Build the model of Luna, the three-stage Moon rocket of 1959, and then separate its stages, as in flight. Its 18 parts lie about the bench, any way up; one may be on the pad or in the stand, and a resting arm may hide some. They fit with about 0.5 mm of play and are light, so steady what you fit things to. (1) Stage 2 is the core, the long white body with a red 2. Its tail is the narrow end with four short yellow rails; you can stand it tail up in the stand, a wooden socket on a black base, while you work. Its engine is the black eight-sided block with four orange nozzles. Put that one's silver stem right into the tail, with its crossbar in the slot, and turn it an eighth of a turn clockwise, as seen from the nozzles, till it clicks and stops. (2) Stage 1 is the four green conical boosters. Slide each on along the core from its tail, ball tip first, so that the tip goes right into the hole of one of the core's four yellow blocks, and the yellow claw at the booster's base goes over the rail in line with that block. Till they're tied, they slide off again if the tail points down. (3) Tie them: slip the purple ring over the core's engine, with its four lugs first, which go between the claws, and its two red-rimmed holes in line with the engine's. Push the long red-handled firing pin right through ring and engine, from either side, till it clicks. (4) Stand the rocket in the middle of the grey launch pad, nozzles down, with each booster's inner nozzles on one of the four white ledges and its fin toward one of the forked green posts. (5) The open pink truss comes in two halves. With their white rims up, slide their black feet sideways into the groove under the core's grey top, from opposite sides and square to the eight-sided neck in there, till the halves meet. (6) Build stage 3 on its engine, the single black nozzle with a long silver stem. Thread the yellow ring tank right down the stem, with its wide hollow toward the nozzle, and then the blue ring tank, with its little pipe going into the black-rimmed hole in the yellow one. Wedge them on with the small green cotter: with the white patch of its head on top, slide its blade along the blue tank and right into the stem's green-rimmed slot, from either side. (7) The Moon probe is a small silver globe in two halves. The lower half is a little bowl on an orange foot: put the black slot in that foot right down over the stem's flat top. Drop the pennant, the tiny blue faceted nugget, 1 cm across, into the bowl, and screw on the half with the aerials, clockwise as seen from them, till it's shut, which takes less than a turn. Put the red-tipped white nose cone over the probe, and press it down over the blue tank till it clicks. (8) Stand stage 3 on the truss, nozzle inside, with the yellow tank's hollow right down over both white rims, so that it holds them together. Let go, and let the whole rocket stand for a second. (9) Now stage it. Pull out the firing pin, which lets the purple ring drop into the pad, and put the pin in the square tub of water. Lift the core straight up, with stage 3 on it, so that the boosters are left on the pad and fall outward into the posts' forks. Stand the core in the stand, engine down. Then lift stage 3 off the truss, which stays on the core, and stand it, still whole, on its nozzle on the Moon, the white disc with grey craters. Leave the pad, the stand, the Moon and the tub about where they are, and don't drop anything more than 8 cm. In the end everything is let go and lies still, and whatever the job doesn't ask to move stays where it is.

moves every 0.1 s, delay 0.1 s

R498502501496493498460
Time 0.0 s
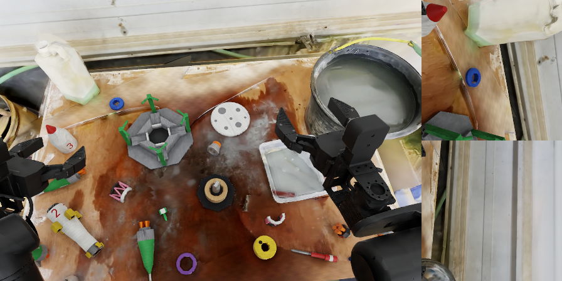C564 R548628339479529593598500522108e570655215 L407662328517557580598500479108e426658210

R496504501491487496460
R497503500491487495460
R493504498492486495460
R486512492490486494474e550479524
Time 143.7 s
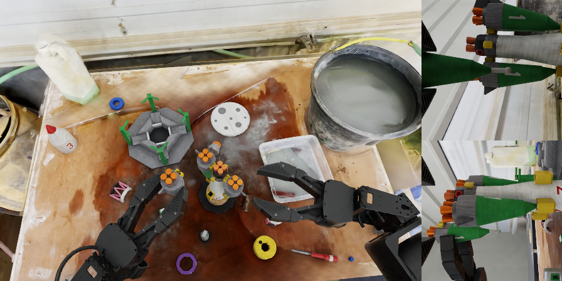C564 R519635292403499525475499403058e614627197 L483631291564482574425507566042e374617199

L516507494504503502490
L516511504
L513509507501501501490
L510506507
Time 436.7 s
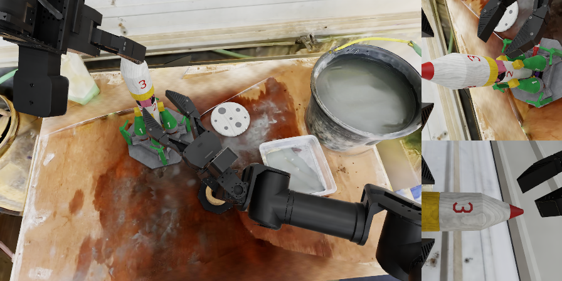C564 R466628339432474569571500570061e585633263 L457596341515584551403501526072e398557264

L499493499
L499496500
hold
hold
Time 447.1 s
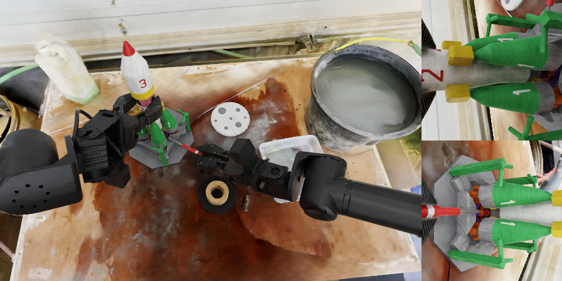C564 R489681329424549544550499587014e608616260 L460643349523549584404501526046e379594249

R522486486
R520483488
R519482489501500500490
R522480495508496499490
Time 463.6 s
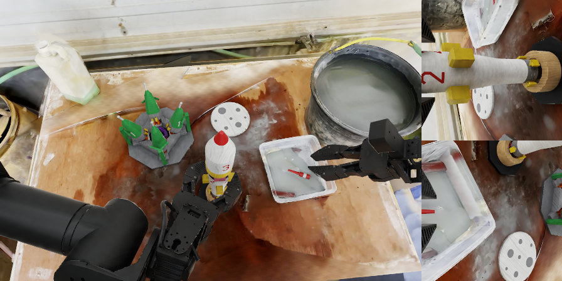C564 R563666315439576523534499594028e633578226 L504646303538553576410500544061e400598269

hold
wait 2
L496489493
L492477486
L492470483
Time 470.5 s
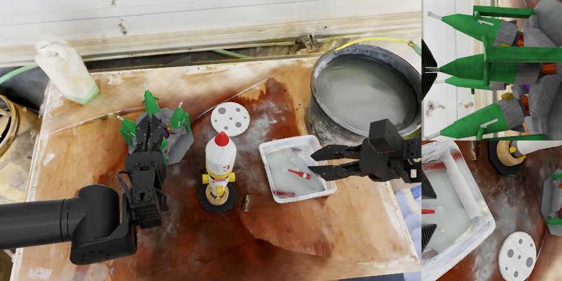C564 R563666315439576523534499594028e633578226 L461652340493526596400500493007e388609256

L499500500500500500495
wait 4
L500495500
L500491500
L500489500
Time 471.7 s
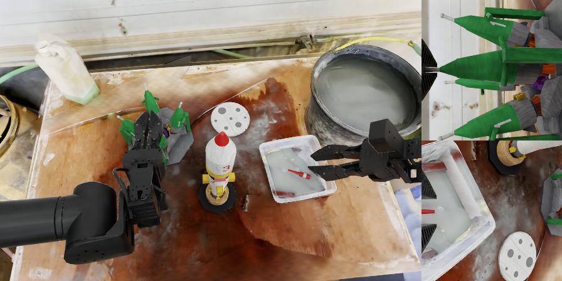C564 R563666315439576523534499594028e633578226 L461647340494526596400500493007e388607256

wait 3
L500500502
L499500504
L499499506
L499500506
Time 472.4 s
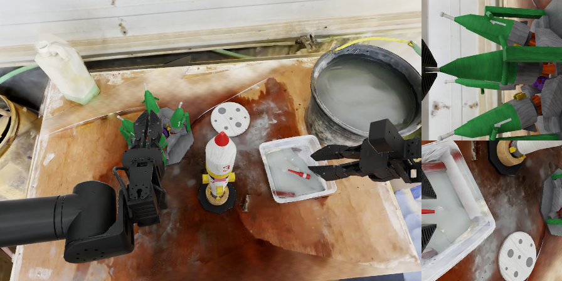C564 R563666315439576523534499594028e633578226 L460647341493526596400500493007e388606256

L500500503
hold
L501502501
L501504501
L501505500
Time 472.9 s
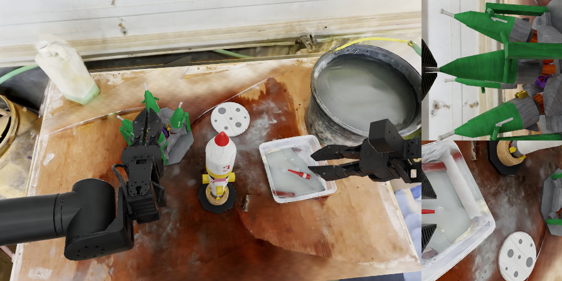C564 R563666315439576523534499594028e633578226 L459648342493526596400500493007e388606256

L503506499
L503505499
L502503499
L502502499500501500540
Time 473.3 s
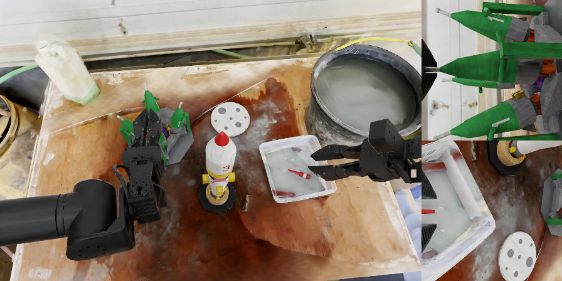C564 R563666315439576523534499594028e633578226 L460649342493526596400500493007e388607256

L502502499500501500540
L501502500500500500536
L501502500500500499518
L501502499500500499507
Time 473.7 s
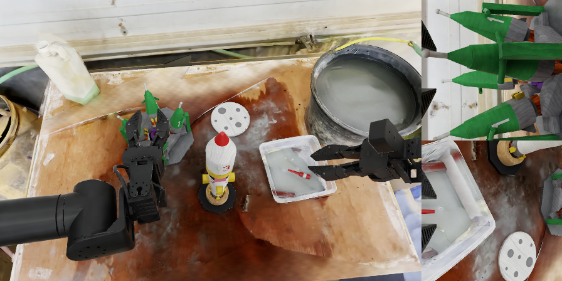C564 R563666315439576523534499594028e633578226 L460649342493525596400500493044e388607256

hold
hold
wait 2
L501491498
L501483495
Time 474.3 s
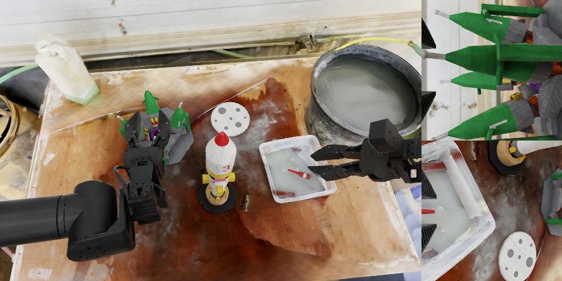C564 R563666315439576523534499594028e633578226 L460649341494526596400500493048e388607256

L501477495
L500477495
L500476495
L500476495
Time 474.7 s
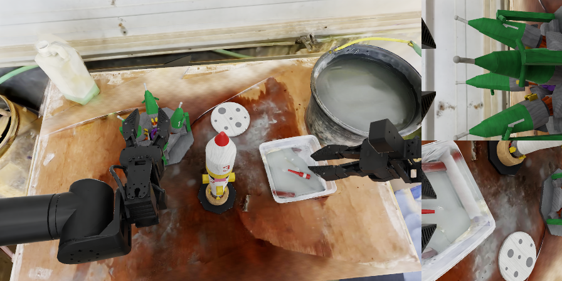C564 R563666315439576523534499594028e633578226 L461642339494526596400500493048e387604256

L500484498
L500493500
L498499501
L499499501
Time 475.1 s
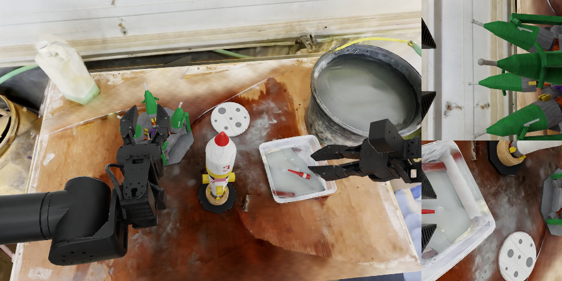C564 R563666315439576523534499594028e633578226 L461637338494526596400500493048e386602256

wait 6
R491488496500501499540 L489496494
R482477493501502498540 L480493488
R476469492503501499540 L478492485
R485481495502501500526 L488496490
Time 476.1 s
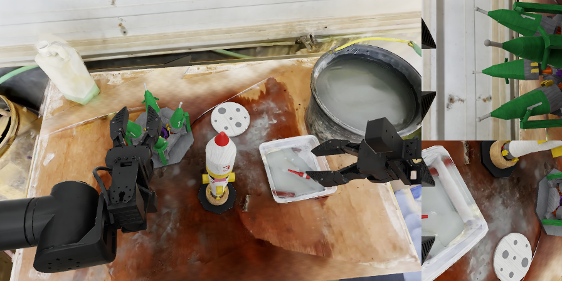C564 R559660313441577525537498593061e633576224 L456635335493525596400500493048e382600252

R485481495501501499515 L487495490
R481477493501502499507 L483493487
R475469493 L478492485
R485481495 L488495490
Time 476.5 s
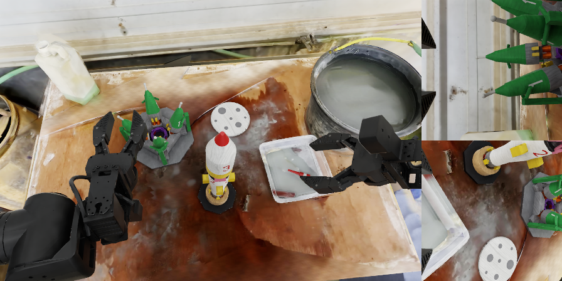C564 R552652310443577527539497592081e633574222 L448633330493526596400500493048e376597243

R485481496502501499500 L487495490
R481477494 L483493487
R474470493502500500500 L477492485
R483481497 L488495491
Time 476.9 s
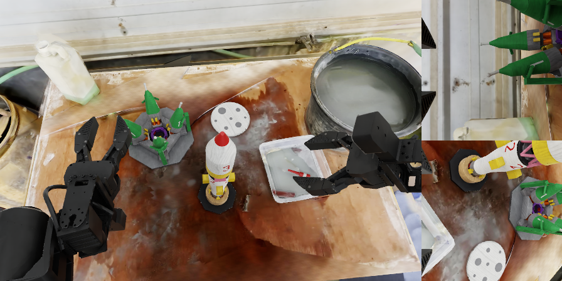C564 R545643307444578529541496591081e633574222 L441630326493525596400500493048e371595234

R483482496 L497499497
R479478493501501501500 L502500499
R472470493
R483481496
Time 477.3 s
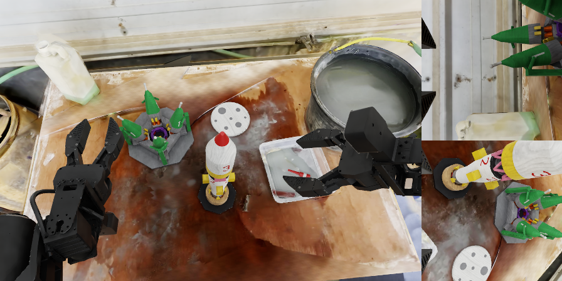C564 R538635304444577530543496590081e632574226 L439629324493525596400500493048e369594229

R483481497
R479478494500500501500
R473471495502500502500
R483481499
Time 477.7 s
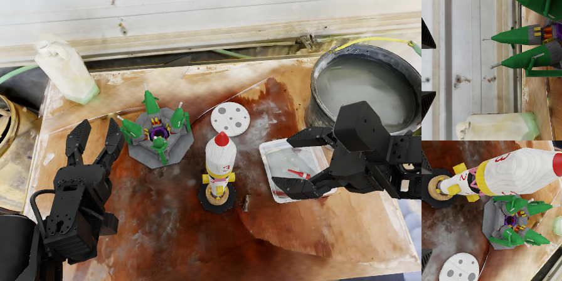C564 R530627302443576531543496590081e631576233 L439629324493525597400500493048e369593229

R483481497501499502500
R479477495500500503500
R475473496501499503500
R483482497
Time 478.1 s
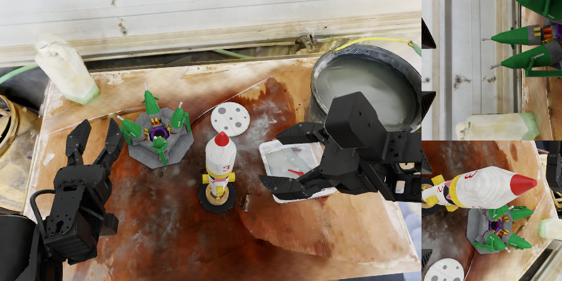C564 R523619300441575531544497590081e629578241 L439629324493525596400500493048e369593229

R485485498501499502500
R486486498500500502500
R487487498500499502500
R489490498
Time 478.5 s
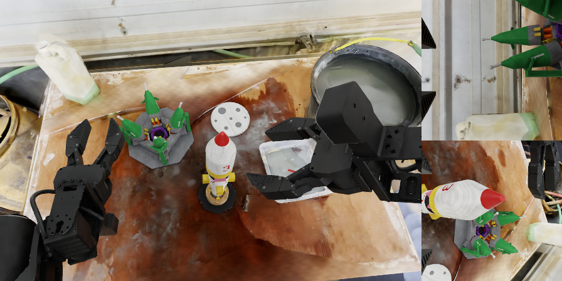C564 R517613298439573531543497590081e626578248 L439629324493525596400500493048e369593229

R491492498500500502500
R492494499
R494495499
R494495498
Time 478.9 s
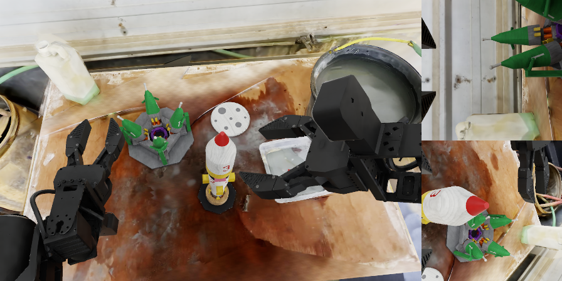C564 R514610298438572531543498590081e625578251 L439629324493525596400500493048e369593229

R494495499500499501500
R494495499
R496496499
R497498499
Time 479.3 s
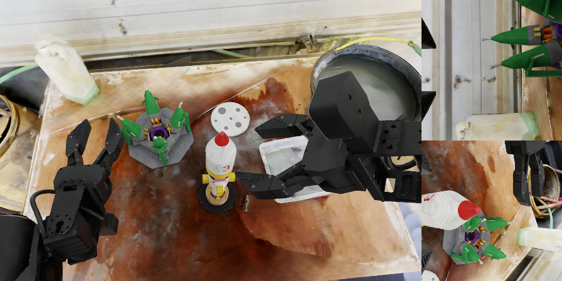C564 R512608297437571531543499590081e624578253 L439629324493525596400500493048e369593229

hold
hold
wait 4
R495510503500500501500
R490520506500500502500
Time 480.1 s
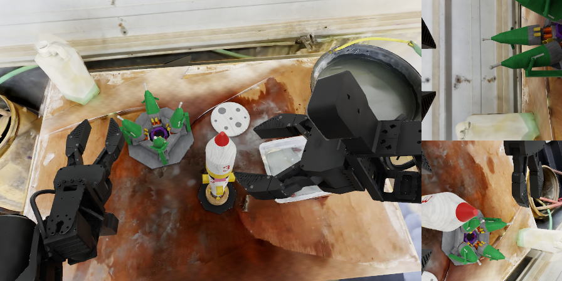C564 R511608298436571531543499590081e624578254 L439629324493525596400500493048e369593229

R489527502
R490526501
R490524501
R490524502
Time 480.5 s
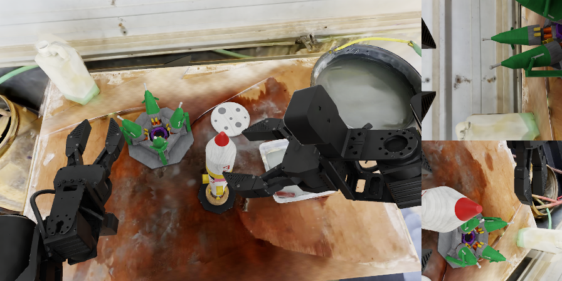C564 R507616300435570531543499590081e623582255 L439629324493525596400500493048e369593229

R491523502
R492520501
R494515500
R495512500
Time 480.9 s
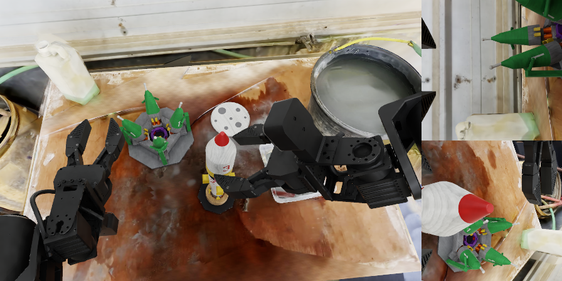C564 R504624301436570531543499590081e621585257 L439629324494525596400500493048e369593229

R496510501
R496509500
R497508500
R497508500
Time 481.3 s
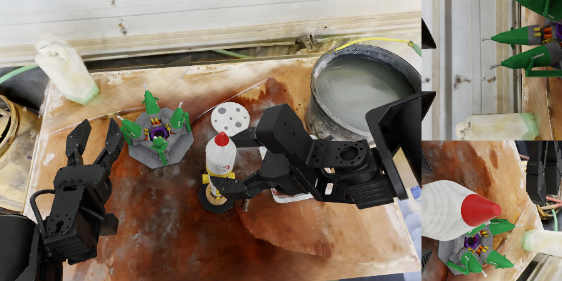C564 R502628302436570531543499590081e620587258 L439629324494525596400500493048e369593229

R497508501
R497506500
R498505500
R499503500500500500460
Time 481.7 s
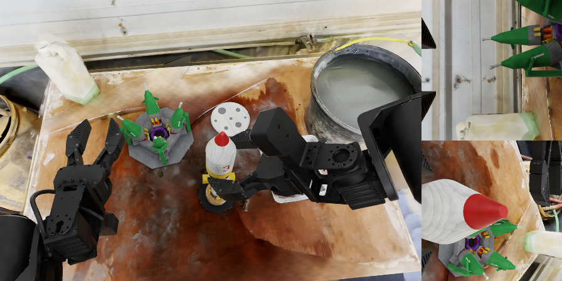C564 R501630302436570531543500590081e620588259 L439629324494525596400500493048e369593229

R500502500499500500460
R500501500500500500460
R500500499500500500460
R500500499500500500460
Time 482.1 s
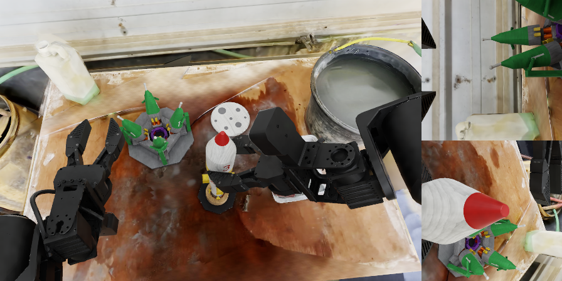C564 R501630302435570531543500590055e619589259 L439629324494525596400500493048e369593229

R500501500500500500460
R500501500500500500460
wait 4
R500497499
R500493499
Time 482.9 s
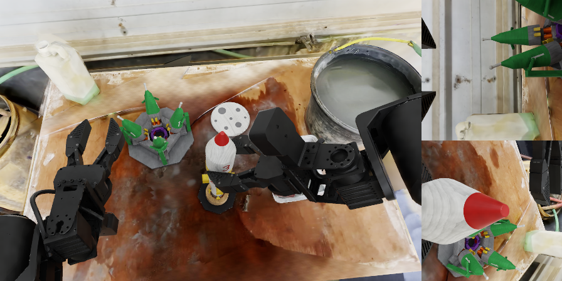C564 R501630302435570531543500590055e619589259 L439629324494525596400500493048e369593229

R500489500
R499485503
R499480504
R499477504
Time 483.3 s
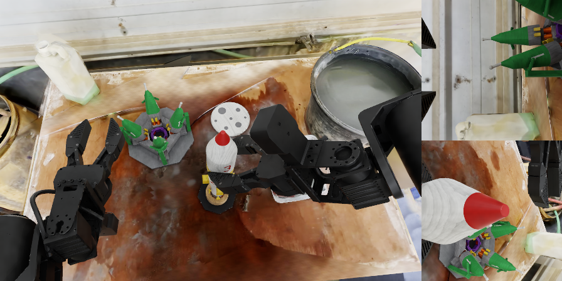C564 R501628301436571530542501591055e619587260 L439629324494525596400500493048e369593229

R499474504
R499473504
R498482504
R498491504
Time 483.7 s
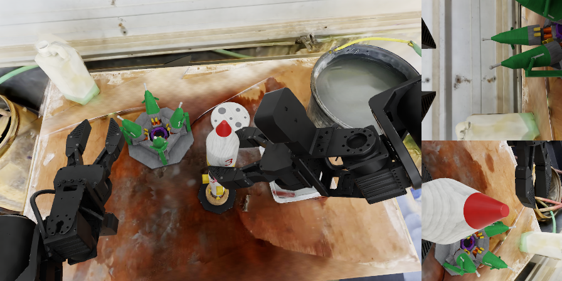C564 R501620301436571530543500591055e618584262 L439629324494525596400500493048e369593229

R499496502
R499496502
R499496502
R499497501
hold
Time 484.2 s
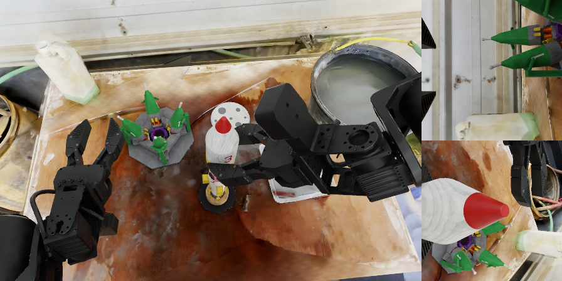C564 R501619302436570530543500590055e618584262 L439629324494525596400500493048e369593229

hold
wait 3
R506500511
R512499522
R517500528
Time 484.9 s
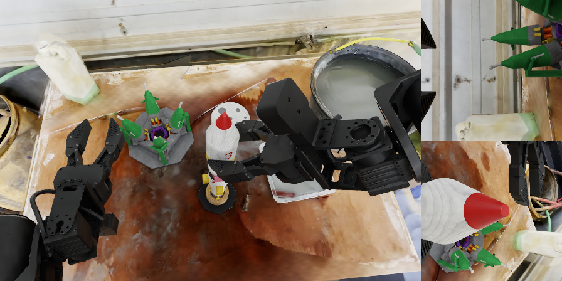C564 R502618305435570530542500591055e618584262 L439629324494525596400500493048e369593229

R517500527
R513511527499503500490
R510520528499506500490
R506521518498505499490
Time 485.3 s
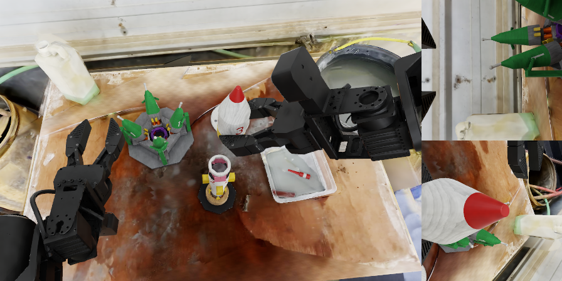C564 R507619317436570533545499589055e618585261 L439629324494525596400500493048e369593229

R504523516498505499490
R503527520499506500490
R504532522499507500490
R502522511499504500490
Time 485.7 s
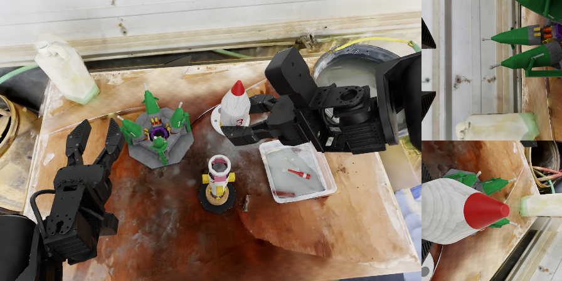C564 R508628326439570537552500585055e617588262 L439629324494525596400500493048e369593229

R501522511499504500490
R502525519500506500490
R503532521499507499490
R502522511499504499490
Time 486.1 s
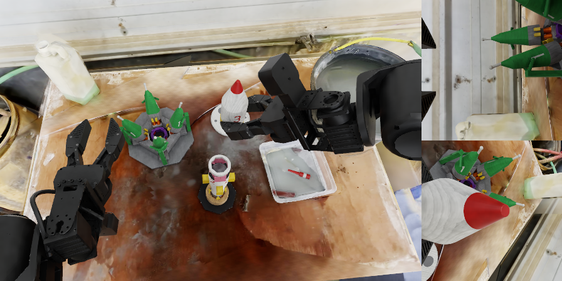C564 R509637333442570543559500581055e616593263 L439629324494525596400500493048e369593229

R501521511499504500490
R502525519499506500490
R504533521499507500490
R502521511499504500490
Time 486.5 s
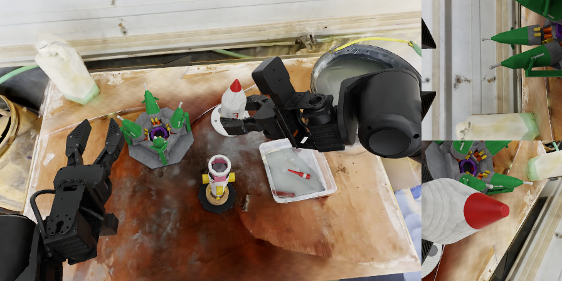C564 R510646341446570547565500576055e613597265 L439629324494525596400500493048e369593229

R502522511499504499490
R502525518500505500490
R503532520499507500490
R502522511498504500490
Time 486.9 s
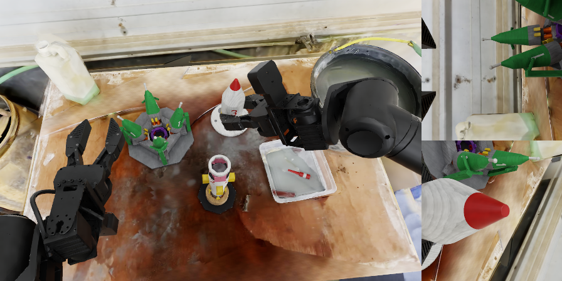C564 R511655348450570551571500570055e610601267 L439629324494525596400500493048e369593229

R500521511499504500490
R502524519500506500490
R502530518499506499490
R502521511499504499490
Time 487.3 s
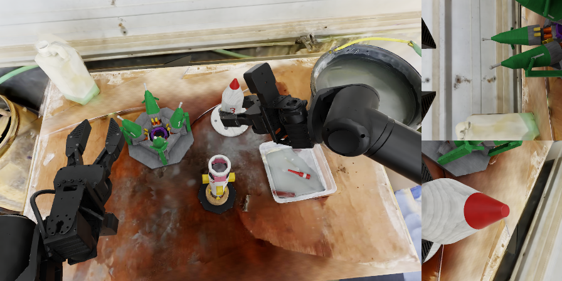C564 R511664355454570554577501564055e606606269 L439629324494525596400500493048e369593229

R501516509500503500490
R501515510500503500490
R501516508499503500490
R501513507500503500490
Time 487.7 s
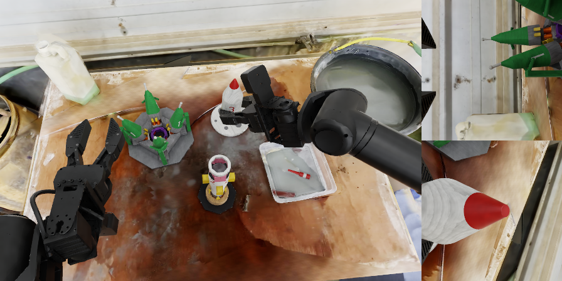C564 R512670360457570556580501560055e603609270 L439629324494525596400500493048e369593229

R501510506
R500509503499501499490
R500508503
R500507503500501500490
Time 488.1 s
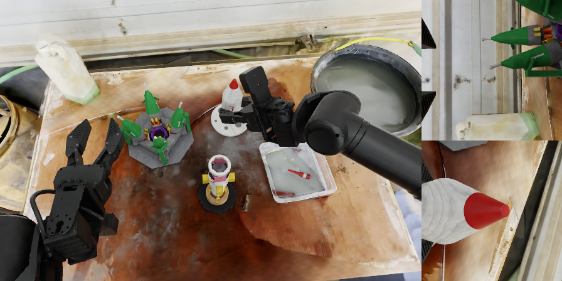C564 R512673363459571558582501558055e601611271 L439629324494525596400500493048e369593229

R500506504e496507499
R500507503500501500490
R500505501
hold
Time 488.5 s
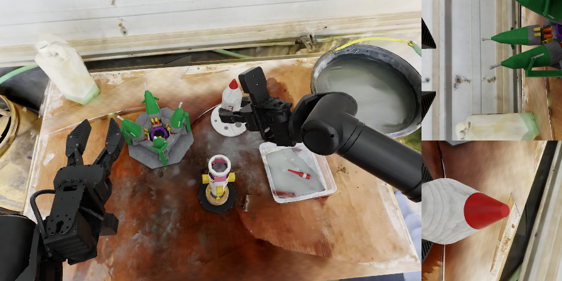C564 R512676364459570558582501557055e599612271 L439629324494525596400500493048e369593229

hold
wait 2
R499505499
R499509499
R499511498
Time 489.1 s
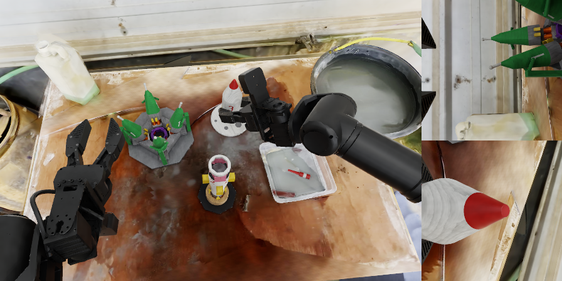C564 R512676365459570559583501556055e599613271 L439629324494525596400500493048e369593229

R500509498
R500508499
R500508499
R500507499
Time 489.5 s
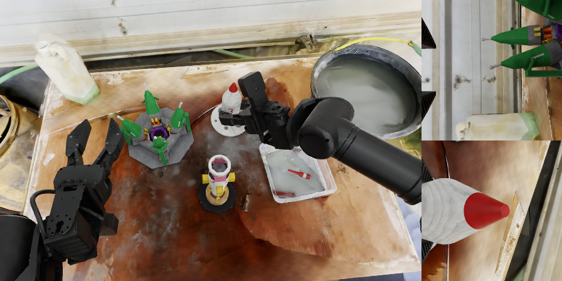C564 R512680364459570559583501556055e598614270 L439629324494525596400500493048e369593229

R499506499
R499506499
R499505498
R500503499
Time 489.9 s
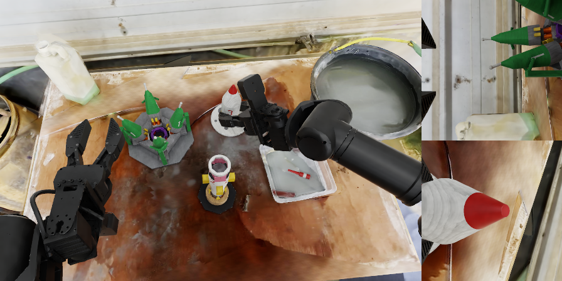C564 R512682364460570559583501556055e598615270 L439629324494525596400500493048e369593229

hold
hold
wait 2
R500501499500500500527
R500501499500500500527
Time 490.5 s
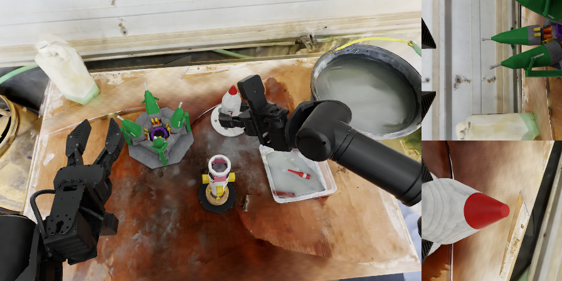C564 R512682364459570559583501556056e598615270 L439629324494525596400500493048e369593229

R500501499500500500523
R500501499499500499511
hold
hold
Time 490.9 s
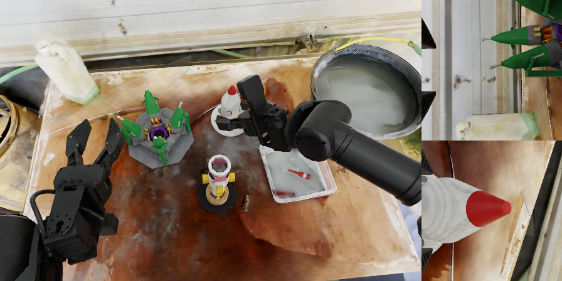C564 R512682364460571558582500557080e598615270 L439629324494525596400500493048e369593229

hold
hold
R504489495
R507476490
R509468489
